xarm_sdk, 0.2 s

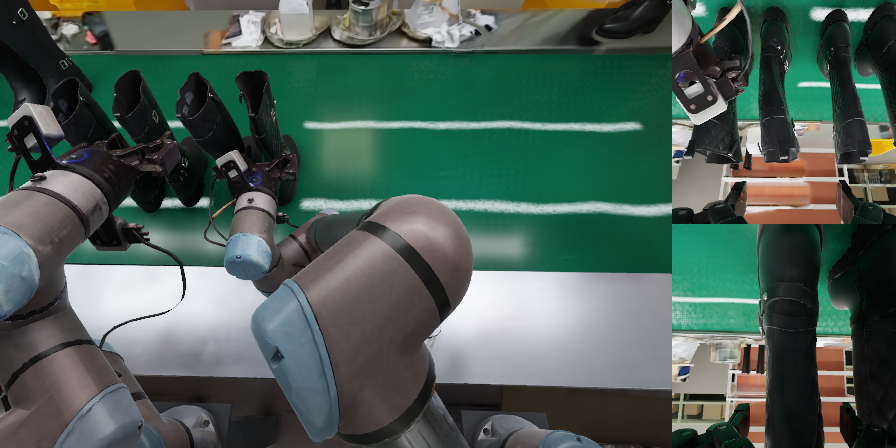R 589 184 202, 98 5 -18, -6 100 -1, 75. L 437 316 393, 91 3 -42, -3 100 0, 74. Camera 79 3 780, 48 3 -88, 3 -100 -2
right.set_servo_cartesian([589.1, 183.6, 201.8, -176.8, 79.3, -173.5])
right.set_gripper_position(724)
left.set_servo_cartesian([436.8, 315.7, 393.3, -179.8, 65.1, -178.0])
left.set_gripper_position(723)

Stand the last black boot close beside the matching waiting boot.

right.set_servo_cartesian([525.5, 174.3, 258.7, -176.7, 79.3, -173.5])
left.set_servo_cartesian([436.9, 315.5, 393.1, -179.6, 65.1, -177.9])
left.set_gripper_position(726)
